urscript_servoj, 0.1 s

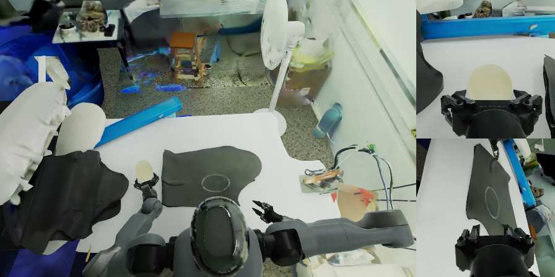R joints -83 -8 -32 126 -19 -1 36, 246 -229 111, 65 57 -51, 63 -2 78, 44. L joints 77 -45 -2 -97 -57 0 -43, 512 374 3, 83 27 -49, 30 -95 -1, 101. Camera -104 29 1412, 51 -3 -86, -8 -100 -1
servoj([-1.4490, -0.1407, -0.5528, 2.1934, -0.3248, -0.0195, 0.6233]) # right
rq_move(145) # right
servoj([1.3387, -0.7848, -0.0297, -1.7009, -0.9897, 0.0002, -0.7542]) # left
rq_move(2) # left

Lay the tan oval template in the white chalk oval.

rq_move(144) # right
servoj([1.3362, -0.7911, -0.0245, -1.6884, -0.9891, 0.0004, -0.7511]) # left
rq_move(0) # left
